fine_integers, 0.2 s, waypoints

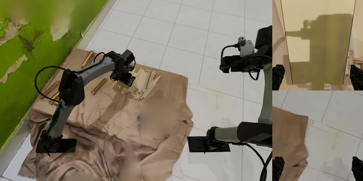R 275 -446 316, 48 -1 -88, 0 -100 2, 94. L 371 52 46, 11 -12 -99, -50 -86 5, 93. Camera -157 -8 875, 49 -1 -87, -1 -100 1
27488,-44609,31638,30286,120,7728,9400,37148,5202,4645,29415,-7863,2046,9330

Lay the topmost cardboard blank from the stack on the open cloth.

27488,-44603,31650,30287,121,7735,9400,37132,5234,4070,29271,-7645,2181,9385
